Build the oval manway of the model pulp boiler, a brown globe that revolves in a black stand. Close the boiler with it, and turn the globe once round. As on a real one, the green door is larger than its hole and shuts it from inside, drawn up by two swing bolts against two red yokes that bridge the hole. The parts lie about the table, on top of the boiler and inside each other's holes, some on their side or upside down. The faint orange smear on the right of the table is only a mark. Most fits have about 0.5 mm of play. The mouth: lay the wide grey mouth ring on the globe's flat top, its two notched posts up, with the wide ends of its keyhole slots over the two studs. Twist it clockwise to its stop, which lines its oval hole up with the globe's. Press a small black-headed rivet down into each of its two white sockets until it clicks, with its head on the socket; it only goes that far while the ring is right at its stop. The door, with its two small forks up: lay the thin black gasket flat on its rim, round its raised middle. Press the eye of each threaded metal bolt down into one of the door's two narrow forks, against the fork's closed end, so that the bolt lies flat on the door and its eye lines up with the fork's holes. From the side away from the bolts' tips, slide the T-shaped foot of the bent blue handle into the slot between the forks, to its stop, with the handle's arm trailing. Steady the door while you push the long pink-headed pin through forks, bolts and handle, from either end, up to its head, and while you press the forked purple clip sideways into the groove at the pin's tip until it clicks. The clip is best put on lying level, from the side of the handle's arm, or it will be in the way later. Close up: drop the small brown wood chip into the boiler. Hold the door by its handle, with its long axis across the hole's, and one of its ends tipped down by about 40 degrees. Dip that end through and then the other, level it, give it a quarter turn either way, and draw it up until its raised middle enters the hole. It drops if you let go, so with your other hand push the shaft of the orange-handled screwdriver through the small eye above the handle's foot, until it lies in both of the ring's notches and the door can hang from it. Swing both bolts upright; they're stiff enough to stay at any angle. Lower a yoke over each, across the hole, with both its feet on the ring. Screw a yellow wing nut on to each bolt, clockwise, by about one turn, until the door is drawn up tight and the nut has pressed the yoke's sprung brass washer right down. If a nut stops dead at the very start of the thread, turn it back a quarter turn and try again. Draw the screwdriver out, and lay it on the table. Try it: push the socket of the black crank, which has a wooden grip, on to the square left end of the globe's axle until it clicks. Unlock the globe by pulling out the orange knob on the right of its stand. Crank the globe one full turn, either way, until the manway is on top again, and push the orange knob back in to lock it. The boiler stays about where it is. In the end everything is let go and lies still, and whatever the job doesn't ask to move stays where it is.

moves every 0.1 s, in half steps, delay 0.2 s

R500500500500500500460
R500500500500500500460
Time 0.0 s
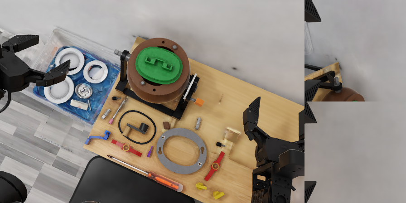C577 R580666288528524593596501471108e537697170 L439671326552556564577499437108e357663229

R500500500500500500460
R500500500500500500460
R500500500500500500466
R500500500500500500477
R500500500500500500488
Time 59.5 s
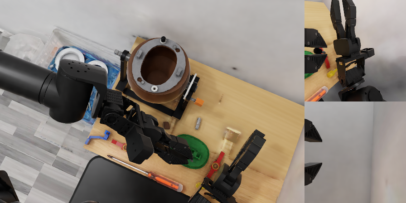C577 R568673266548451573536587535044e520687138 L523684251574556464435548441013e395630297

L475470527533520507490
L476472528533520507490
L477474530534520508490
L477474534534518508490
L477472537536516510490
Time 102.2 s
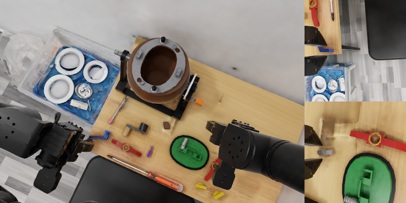C577 R554721277509595529405500531027e568580224 L447715267508599515413500549020e365633275

hold
hold
hold
R500500500500500500474
R500500500500500500474
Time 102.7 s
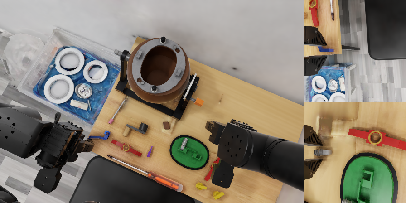C577 R554723278509595529405500531027e568582226 L447715267508599515413500549020e365633275

R500500500500500500482
R500500500500500500487
R500500500500500500487
R500500500500500500487
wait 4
R497486495e497488492
R494462487500504500490e490466478
R493454486502506499490e487458473
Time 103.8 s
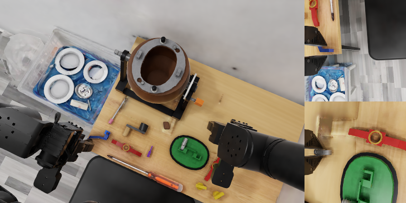C577 R554723278509595529405500531014e568582226 L447715267508599515413500549020e365633275

R497470495e492474484
R499490498
hold
hold
hold
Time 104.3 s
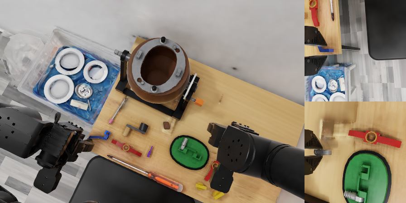C577 R552716275510595529406500533014e566577222 L447715267508599515413500549020e365633275

hold
R489500495501502502490e500498500
R463498477501508502490e497498499
R439496452499512503490e494494499
R430494432499514503490e494492499
R446494428497514499490e494494499
R466494443497508499490e494496499
R484496477e497496499
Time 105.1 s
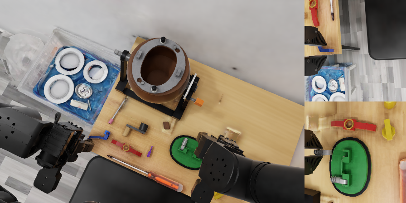C577 R543716266513595528410499543014e566576222 L447715267508599515413500549020e365633275

R497498495
hold
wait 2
R499504498497498495490e500508507
R501512497491496487490e503522519
R496514501491496487490e506528523
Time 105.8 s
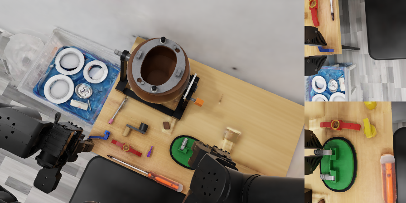C577 R540715260514595527411501545014e565575222 L447715267508599515413500549020e365633275

R491508501497498495490e503518512
R494504502
hold
hold
hold
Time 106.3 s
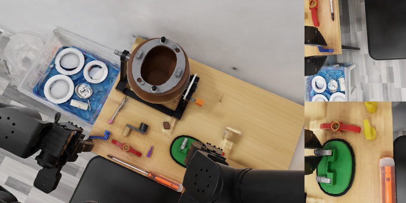C577 R540717260521595523410509543014e566579225 L447715267508599515413500549020e365633275

R497502499e502502499
R496506501501500504490e503502501
R496508501502500506490e503502501
R502506499e503502501
hold
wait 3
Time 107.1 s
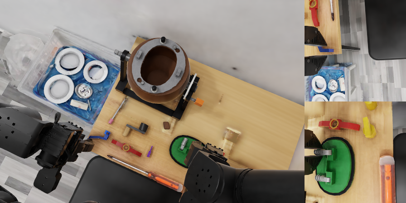C577 R539718261518595524410506543014e566579225 L447715267508599515413500549020e365633275

R501506497504500502490e502506503
R498516494512500507490e506514508
R497518488512500507490e507518510
R499512484e503510505
R499504491
R498502494
R498502494
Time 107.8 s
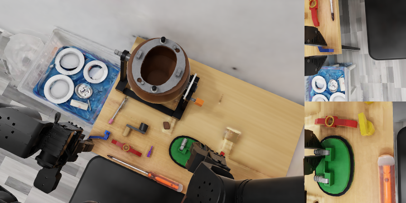C577 R539720260515594531410500544014e567582226 L447715267508599515413500549020e365633275

R498502494
R498502494
R498502494
R498502494
R498502494
R499502496
R499502496
R499502496
R499502496
R499502496
R499502496 L500512500
R499502496 L500522500
R499502496 L498526497
R499502496 L498516497
R499502496 L498512497
R499502496 L500512500
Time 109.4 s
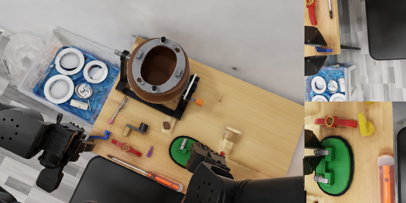C577 R539720260515594531410500544014e567582227 L447718267509598515413500549020e366634276

R499502496 L499514498
R499502496 L499516498
R499502496 L501516497
R499502496 L499512498
R499502496 L499506498
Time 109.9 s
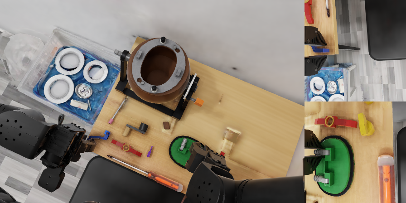C577 R539720260515594531410500544014e567582227 L447721267509598515413500549020e366634276

R499502496
R499502496
R499502496
R499502496
R499502496
R499502496
R499502496
R499502496
R499502496
R499502496
R499502496
R499502496
R499502496 L500500500501500502480
R499502496 L500500500501500502480
R499502496 L499500498500500500487
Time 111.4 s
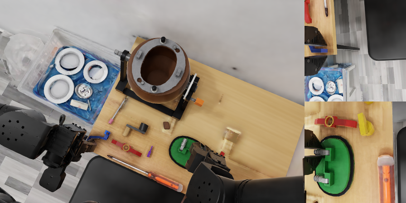C577 R539720260515594531410500544014e567582227 L447722267508599515413500549020e367635277

L499500498500500500493
L499500498500500500493
L499500498500500500493
L499480498
L499460498
L518462498487498492493
L533474495473496485493
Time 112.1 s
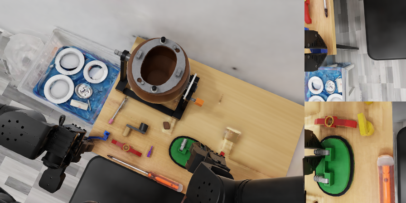C577 R539720260515594531410500544014e567582227 L447720266507599514412500548008e367634277

L536478503469492482493
L536480503469492482493
L536480500470492484493
L537482497470492484492
L539482493467490483492
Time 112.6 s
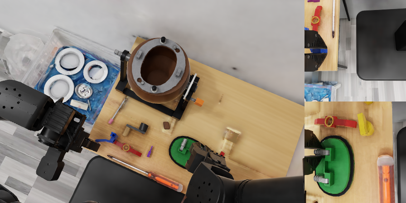C577 R539720260515594531410500544014e567582227 L454714263519598491412521543008e365632275

L540482492468488485492
L545482489469486487492
L547482483468484488492
L550484478469480490492
L552484477471478493492
